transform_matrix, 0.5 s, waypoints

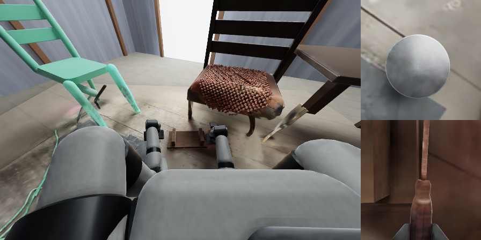R 488 -159 32, 39 1 -92, 1 -100 -1, 14. L 526 244 17, 35 5 -94, 14 -99 0, 88. Base. Camera 61 60 683, 70 0 -72, 0 -100 0
right matrix: 0.919 0.008 0.395 0.488 0.006 -1.000 0.008 -0.159 0.395 -0.005 -0.919 0.032; gripper: 0.014
left matrix: 0.928 0.139 0.345 0.526 0.130 -0.990 0.048 0.244 0.349 0.000 -0.937 0.017; gripper: 0.088
base: 0.000 0.000 0.000

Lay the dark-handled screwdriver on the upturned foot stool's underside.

right matrix: 0.934 0.023 0.356 0.520 0.020 -1.000 0.012 -0.065 0.356 -0.004 -0.934 0.032; gripper: 0.000
left matrix: 0.928 0.138 0.345 0.526 0.128 -0.990 0.052 0.245 0.349 -0.004 -0.937 0.018; gripper: 0.089
